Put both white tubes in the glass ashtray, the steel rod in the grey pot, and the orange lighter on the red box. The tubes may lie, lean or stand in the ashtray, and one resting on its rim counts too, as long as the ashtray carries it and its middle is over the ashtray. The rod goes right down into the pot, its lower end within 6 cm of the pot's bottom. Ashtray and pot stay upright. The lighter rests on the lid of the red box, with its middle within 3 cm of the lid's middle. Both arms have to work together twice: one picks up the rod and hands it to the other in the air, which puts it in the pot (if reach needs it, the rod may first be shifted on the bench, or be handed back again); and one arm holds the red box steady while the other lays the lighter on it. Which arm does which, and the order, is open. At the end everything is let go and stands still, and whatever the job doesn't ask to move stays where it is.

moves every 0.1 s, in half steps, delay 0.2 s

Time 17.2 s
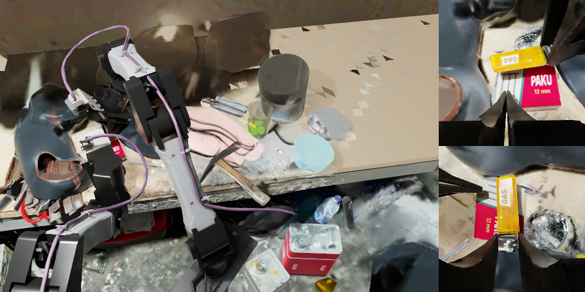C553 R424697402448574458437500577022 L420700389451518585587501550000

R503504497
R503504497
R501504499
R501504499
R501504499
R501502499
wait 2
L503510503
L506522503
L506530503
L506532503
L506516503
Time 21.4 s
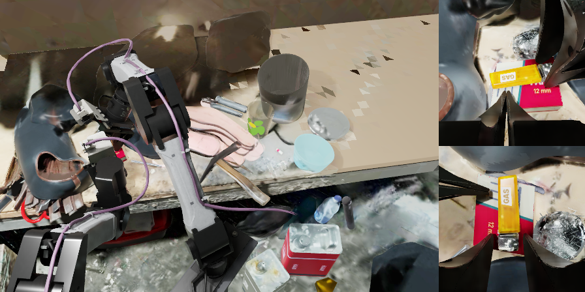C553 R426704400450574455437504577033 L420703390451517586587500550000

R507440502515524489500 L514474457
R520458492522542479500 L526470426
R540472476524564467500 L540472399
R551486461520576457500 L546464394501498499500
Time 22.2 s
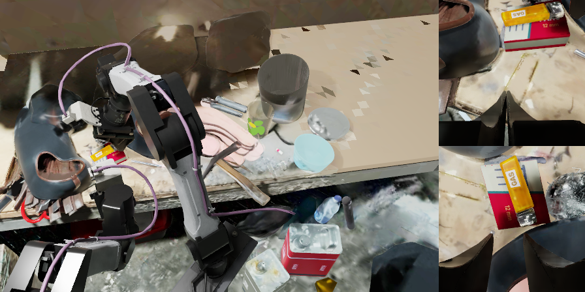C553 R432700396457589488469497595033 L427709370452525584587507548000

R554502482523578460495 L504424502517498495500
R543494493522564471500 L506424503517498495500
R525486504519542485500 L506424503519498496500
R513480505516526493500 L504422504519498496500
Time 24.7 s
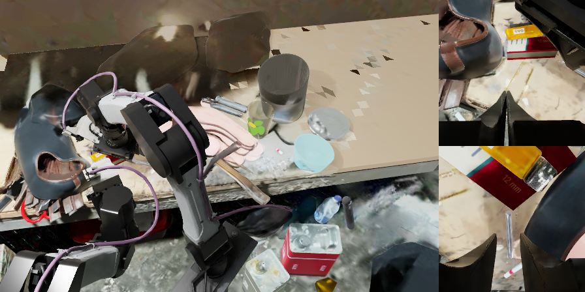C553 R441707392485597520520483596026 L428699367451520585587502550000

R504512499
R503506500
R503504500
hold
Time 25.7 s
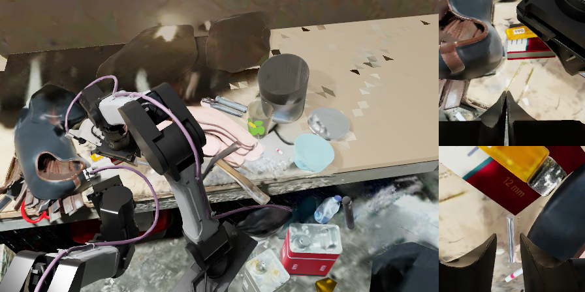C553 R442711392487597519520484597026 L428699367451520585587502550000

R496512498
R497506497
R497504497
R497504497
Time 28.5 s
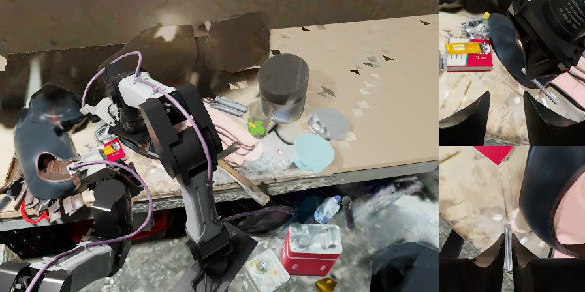C553 R452692395470595511540502592007 L446682374483509598586453519038

R492316518483534593494 L590422523526548429500
R485340511490524578494 L565442543517534448500
R480362502496516564494 L543474555505522468500
R479396492501506542494 L523510536495514483500
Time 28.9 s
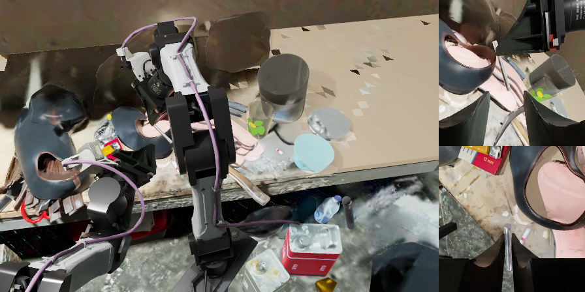C553 R457673402438578512554531578007 L459667378506491599566425490038

R479420487505500528494 L511522517492508491500
R485432487506498519494 L504520504495506494500
R490440490509500513494 L500516503494504497500
R493442493511500512494 L500518503494502497500
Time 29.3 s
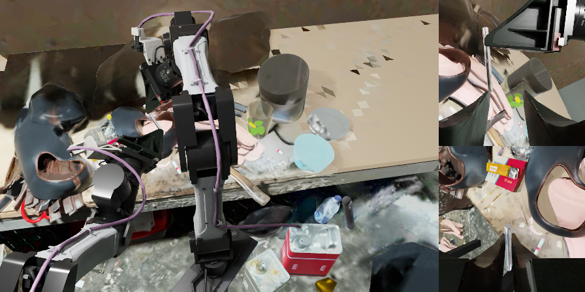C553 R455667401428569511552542575007 L462666383510491599560421487038

R493444493512500510494 L497518503
R495450494511500509494 L497516503
R496464496508500506494 L497512503
R497486497 L496506501
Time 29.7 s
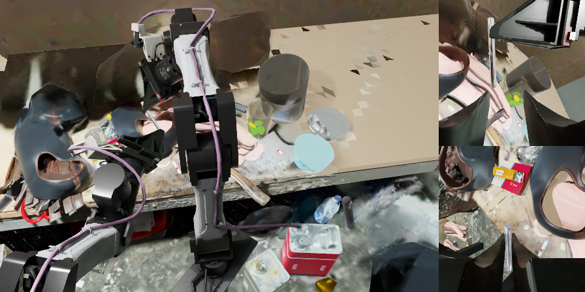C553 R454662401426565513550541576007 L462668383511492599559420487038

L496500501
R501506499
R501506499
R503506500
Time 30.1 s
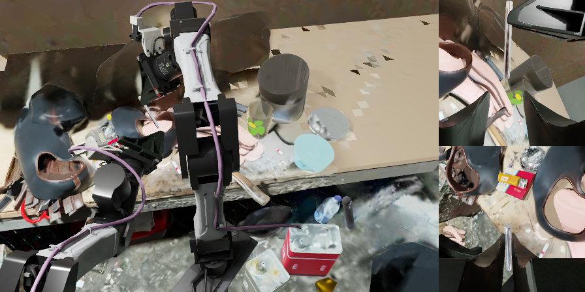C553 R454659401424564515549541577007 L462668383511493599559420488038

R501506501
R501506501
R500506500
R500506500
R500506500
R500506500
R500506500
R500506500
R500506500
R500506500
R503506500
R503506500
R500506500 L502498523
R500506500 L506494547
R500504500 L505496555
L503500550
L500502530
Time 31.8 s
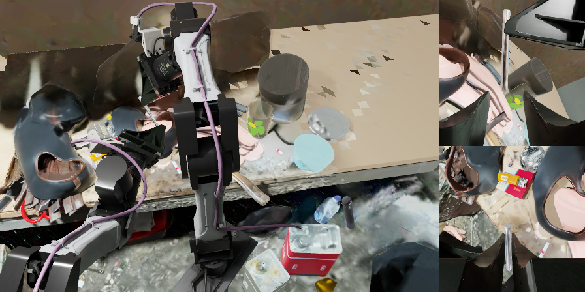C553 R454659400425564514550541577007 L463667389511493599559420488038

L501502513
hold
hold
L500506500
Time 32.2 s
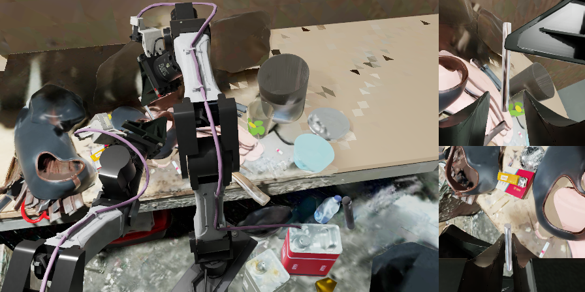C553 R454660400425564514550541576007 L463667393510493599559420488038

L500506500
L500504500
L500506500
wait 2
L500500500500502500462
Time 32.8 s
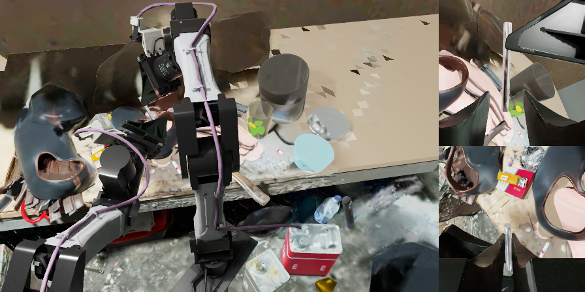C553 R454660400425564514550541576007 L463667393511493599559420488038

L500498500501502501462
L500498500501500501483
L500500500500500500494
L500500500500500500494
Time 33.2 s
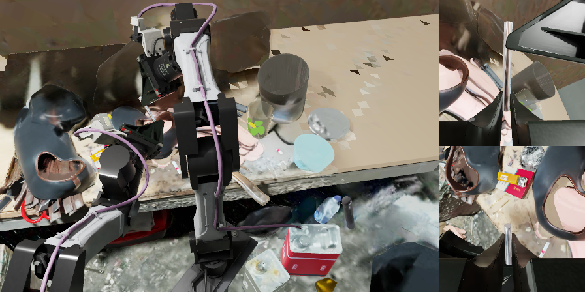C553 R454660401425564514550541576007 L463668393511493599559420488007

L500500500500500500494
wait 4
R500500500500498500527
R500500500500498500527
R500498500500500500520
hold
R501496499
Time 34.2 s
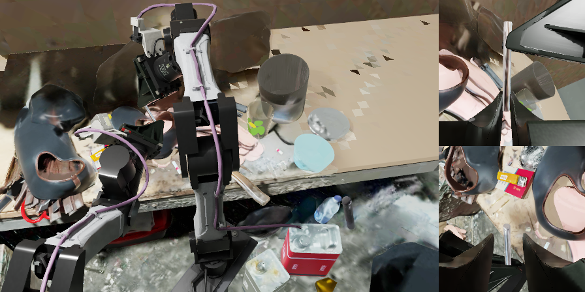C553 R454660401425565514550542576033 L463668393511493599559420488007

hold
R507492496 L501498499511508515494
R516488493503500503500 L504496499520516530494
R524482491505502506500 L506500497530524549494
R530476488508502506500 L510504496533530562494
R530470480507500507500 L517502495539536571494
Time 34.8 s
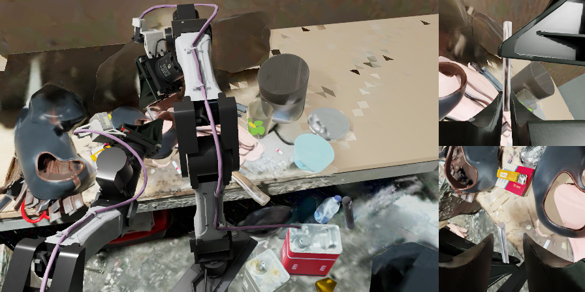C553 R456660401425565514551542575033 L462667393517485597566428477007

R529466478510498507500 L523498492541540574494
R528464480511498509500 L526496490544542576494
R527464483514498509500 L527498485546542575494
R520466484514498509500 L527498485542538568494
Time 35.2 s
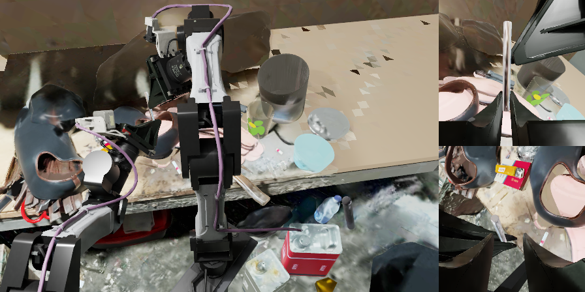C553 R461659399424564515552544574033 L462667394536477590578455457007

R516468485512498507500 L526500484538532558494
R506474486510498507500 L523498487526522539494
R502480490508498506500 L517502489513514523494
R499480490508498503500 L510504493505508511494
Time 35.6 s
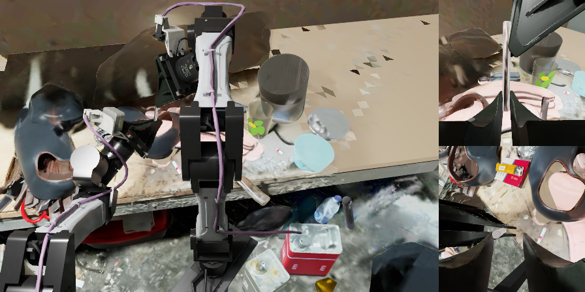C553 R466656398423561518551543575033 L464666393560475576577493437007

R499482490507498502500 L506504497503504506494
R499482490506498503500
R499484490506500503500
R499484493506500503500
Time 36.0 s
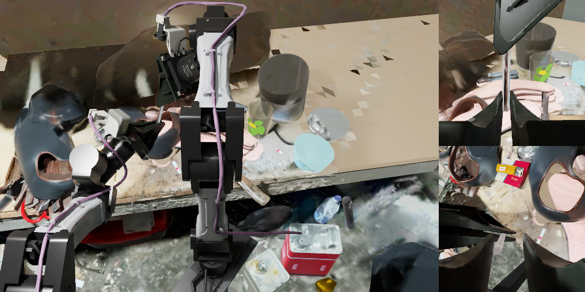C553 R466656397422560518550543575033 L466666392564476573575498434007

R497490494
hold
R500504500
R501506501
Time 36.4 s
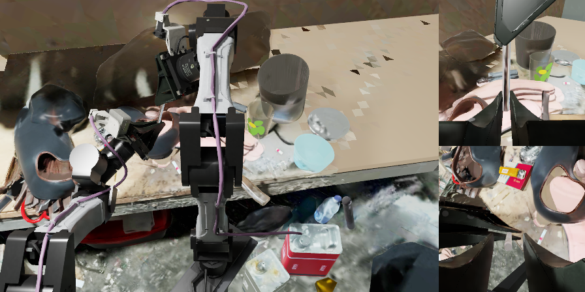C553 R465653396421559519549541577033 L466666392564476573575499434007

R500504503
R500504503
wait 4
R499502501499500499467
R500502500499500499467
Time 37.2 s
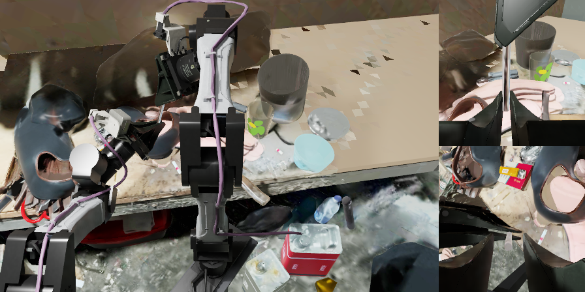C553 R465654396421559519549541577033 L466666392564476573575499434007

R501502501499500499485
R501502501499500499494
R501502501499500499494
R501502501499500499494
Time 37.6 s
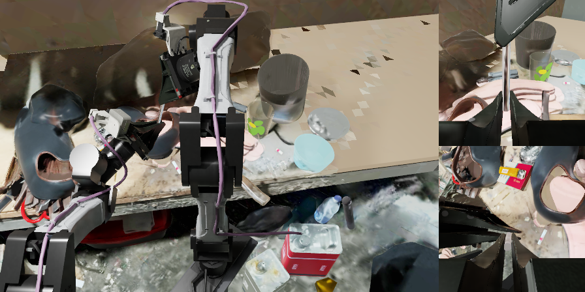C553 R466654396421559519549541577007 L466666392564476573575499434007

hold
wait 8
L501496499
hold
hold
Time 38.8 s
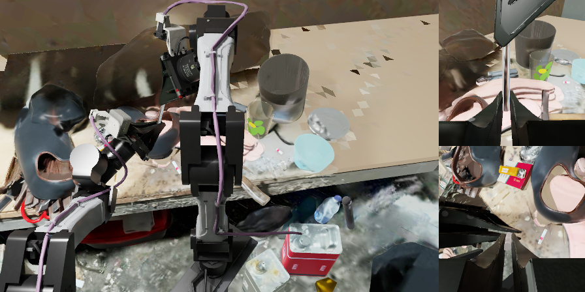C553 R466654396421559519549542576007 L466667392564477573575498434007

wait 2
L500498500500500500524
L500498500500500500524
L500498500500500500518
R496498498
R496498498
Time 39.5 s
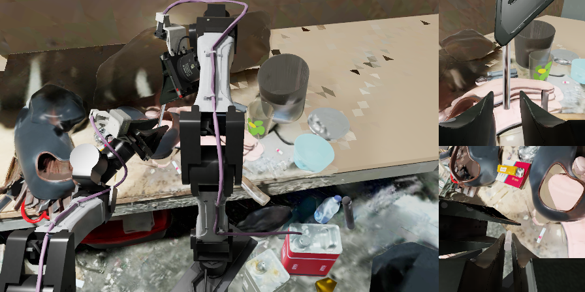C553 R466654397422560519550541576007 L466667392564477573575498434029

R497498497
hold
R497498497 L479504478
R496498498 L462512456
R519490520500514497494 L440514427493492501500
R541484544499528493494 L425492408487486504500
R581484569499546484494 L422444387484472509500
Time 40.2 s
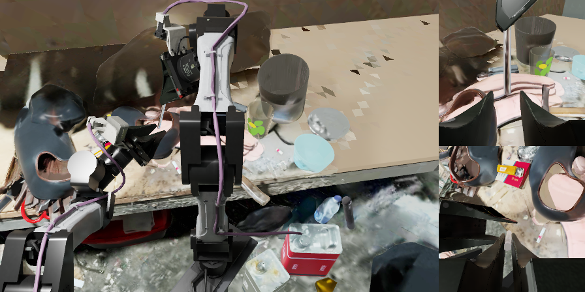C553 R466654397422560519551541576007 L461674387563480575576496435029

R612494584496560479494 L419412378481458515500
R636508584492570474494 L415404374478448521500
R643514580490574471494 L408412378481442523500
R648514576490576471494 L398430379478438526500
